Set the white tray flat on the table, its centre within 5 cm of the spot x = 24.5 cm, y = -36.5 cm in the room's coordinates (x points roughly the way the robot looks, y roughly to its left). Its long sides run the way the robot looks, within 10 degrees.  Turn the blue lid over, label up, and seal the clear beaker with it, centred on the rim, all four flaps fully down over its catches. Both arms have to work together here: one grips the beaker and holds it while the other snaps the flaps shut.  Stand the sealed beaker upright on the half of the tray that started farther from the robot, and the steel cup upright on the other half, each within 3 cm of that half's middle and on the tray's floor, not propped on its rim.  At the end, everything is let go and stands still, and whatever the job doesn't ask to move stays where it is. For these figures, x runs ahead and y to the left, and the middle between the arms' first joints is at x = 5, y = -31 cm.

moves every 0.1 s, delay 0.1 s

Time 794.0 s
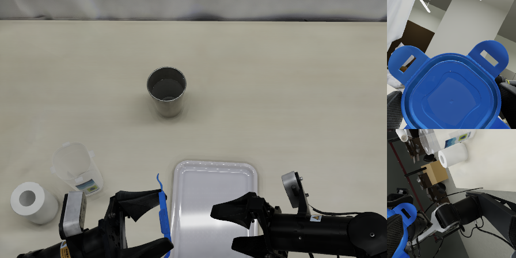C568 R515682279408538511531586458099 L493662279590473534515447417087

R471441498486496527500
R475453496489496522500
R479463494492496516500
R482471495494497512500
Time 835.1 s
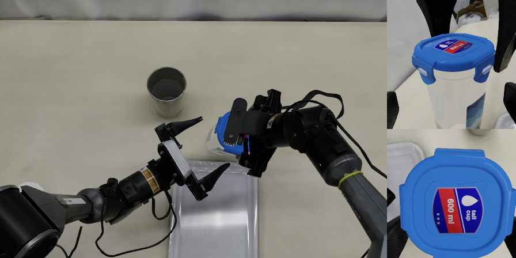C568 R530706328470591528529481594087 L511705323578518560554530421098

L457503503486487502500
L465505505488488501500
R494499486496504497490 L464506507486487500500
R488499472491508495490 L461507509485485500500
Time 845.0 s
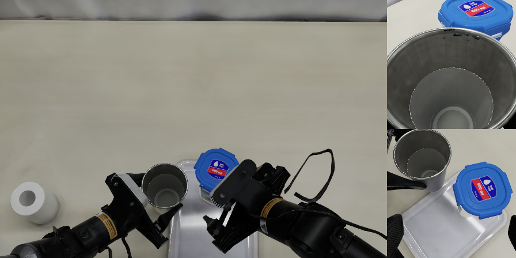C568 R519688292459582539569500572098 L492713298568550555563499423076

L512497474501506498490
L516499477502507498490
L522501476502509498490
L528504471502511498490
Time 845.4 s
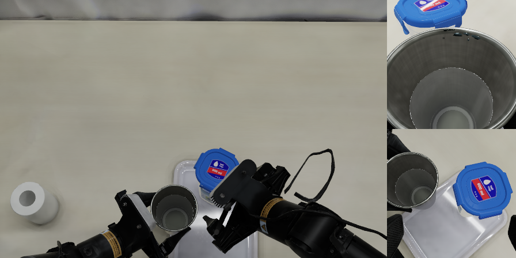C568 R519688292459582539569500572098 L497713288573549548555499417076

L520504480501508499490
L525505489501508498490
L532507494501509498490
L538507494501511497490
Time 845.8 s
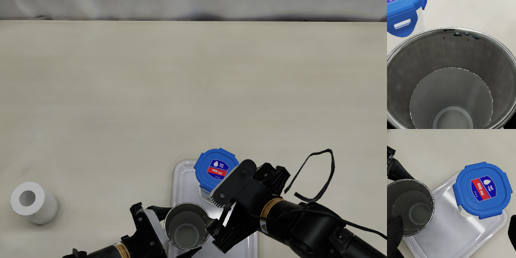C568 R519688292459582539569500572098 L504718282577550540547500412076

L533504494501509497490
L524507496501506497490
L516510498501504497490
L513510499501503497490
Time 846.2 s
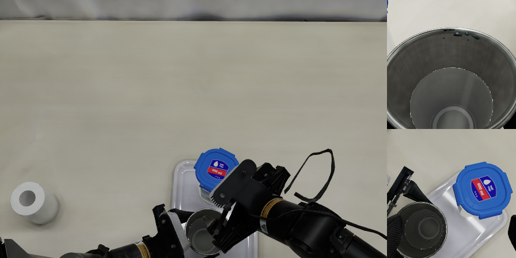C568 R519688292459582539569500572098 L512723281580550534539500408076

L511507500500503497490
L510504501500502497490
L509503501501502497490
L508503501501501497490
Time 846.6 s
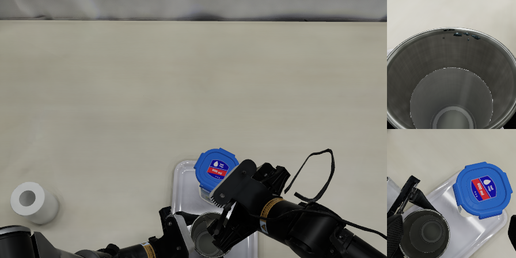C568 R519688292459582539569500572098 L514727280581550532537500407076

L508502502501501497490
L508503502
L506503501
L504503501
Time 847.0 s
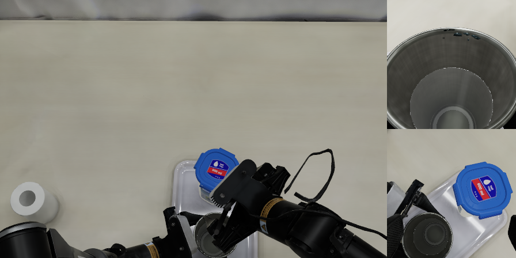C568 R519688292459582539569500572098 L516728280582547532536500407076

L502503500
L501503500
L500503500
L500503500
L500503500
L500503500
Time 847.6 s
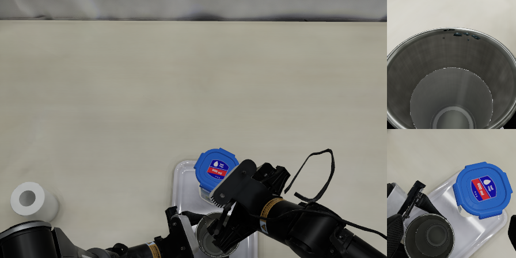C568 R519688292459582539569500572098 L517727281583546532536500407076

L499503499
L499502499
L499502499
L499502499499500501524
L499502499499500501524
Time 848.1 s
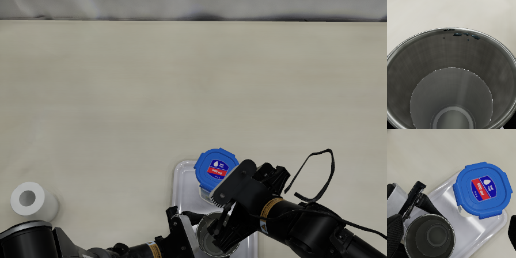C568 R519688292459582539569500572098 L517728281583547532536499407082

L499501499499500501518
L500498500
L501496500
L501496501
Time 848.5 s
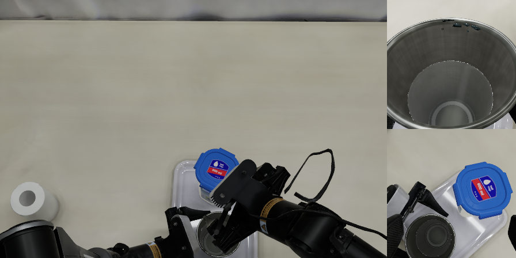C568 R519688292459582539569500572098 L516729280582549531536499407099

L501496501
L483482494500500501500
L466469487499500503500
L456470487499499503500
L455478490499498503500
L459484494499497502500
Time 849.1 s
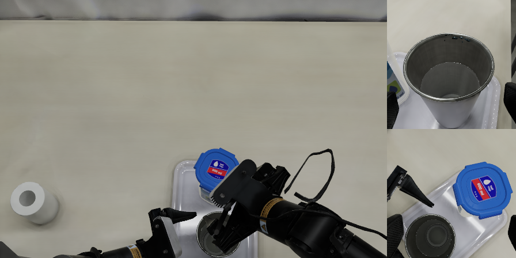C568 R519688292459582539569500572098 L505718277581549531536499407099

L470489496
L474493500500496501500
L477495502500495500500
L478496504501495500500
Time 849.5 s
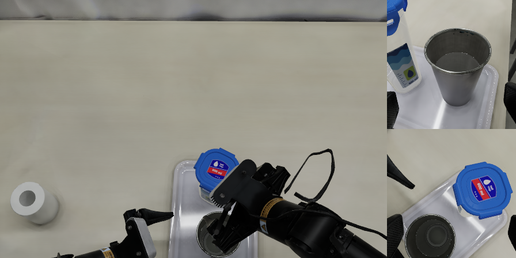C568 R519688292459582539569500572098 L496714277581549534540499408099

L480497505500495500500
L483498504500495500500
L486499503500496500500
L488499502
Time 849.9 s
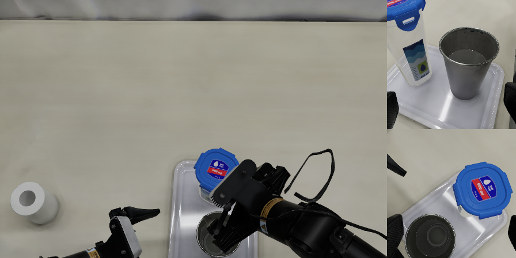C568 R519688292459582539569500572098 L491712278579547538544499410099

L488499503500497500500
L489500502
L490500501500497501500
L492501500
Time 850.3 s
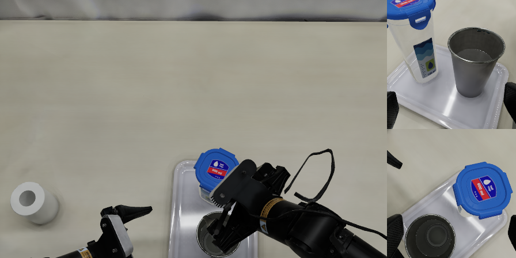C568 R519688292459582539569500572098 L488711279579547541547499412099

L495502500
L497503500
L498502500
L498502500
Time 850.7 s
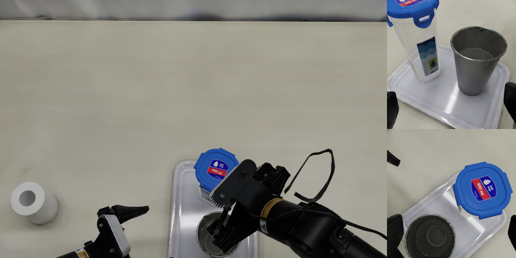C568 R519688292459582539569500572098 L487711279578547542548499412099

L498502500
L498502500
L498501500
hold
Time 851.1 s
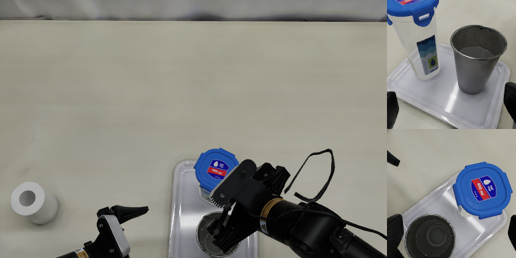C568 R519688292459582539569500572098 L487711279578547541548499412099

hold
hold
hold
hold
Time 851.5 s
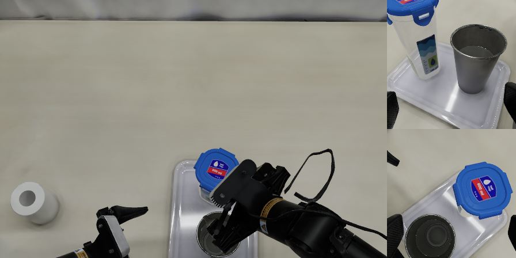C568 R519688292459582539569500572098 L487711279578548541547499412099

hold
hold
hold
hold
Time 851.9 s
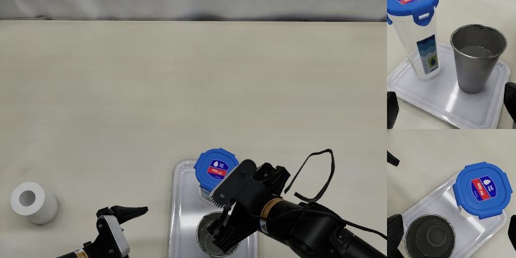C568 R519688292459582539569500572098 L487711279578548541547499412099

hold
hold
hold
hold
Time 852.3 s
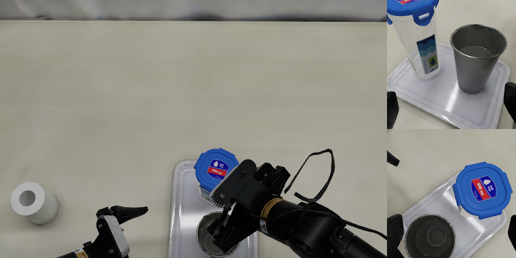C568 R519688292459582539569500572098 L487711279578548541547499412099

hold
hold
hold
hold
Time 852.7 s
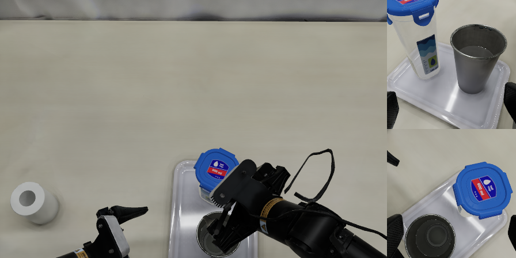C568 R519688292459582539569500572098 L487711279578548541547499412099

done
